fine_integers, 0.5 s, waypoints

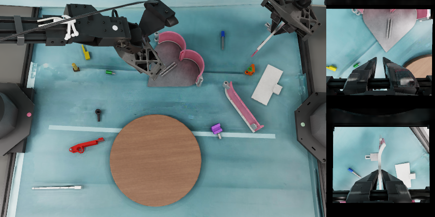R 263 -306 98, 2 4 -100, -67 -74 -4, 6. L 145 65 107, 15 -20 -97, -68 -73 5, 13. Camera -184 37 815, 27 -3 -96, 2 -100 4
26340,-30605,9837,-28905,11121,-75,592,14453,6500,10691,27862,-10831,3216,1331

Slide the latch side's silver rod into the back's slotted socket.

19627,-22420,12692,-23885,7870,-1779,0,11992,6168,13240,22899,-7444,6235,1216
